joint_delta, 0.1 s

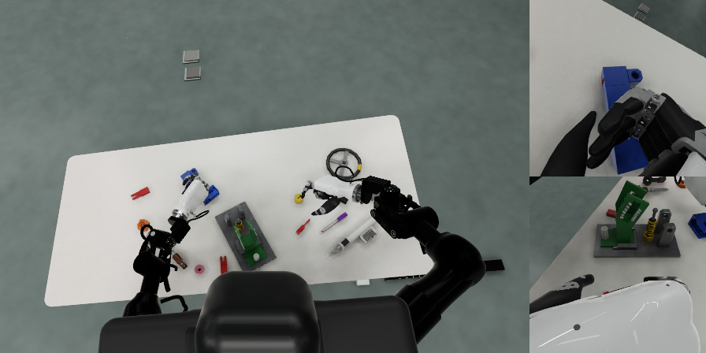R joints 60 -50 3 77 -70 12 26, 394 -172 170, -34 74 -58, 91 42 0, 55, tips -36 107 225, -28 177 203, -40 120 159, -60 125 150, -80 130 142. L joints -19 3 -77 -61 -132 21 -12, 535 209 46, 61 13 -78, 47 -86 22, 58, tips 36 107 226, 29 181 206, 41 123 159, 61 128 151, 82 135 145. Camera 22 -29 1224, 41 -1 -91, -6 -100 -2

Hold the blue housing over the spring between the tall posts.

R500500500500500500500503t500501500i500499500m500500500l500500500 L485494504535508512519504t500500500i500499500
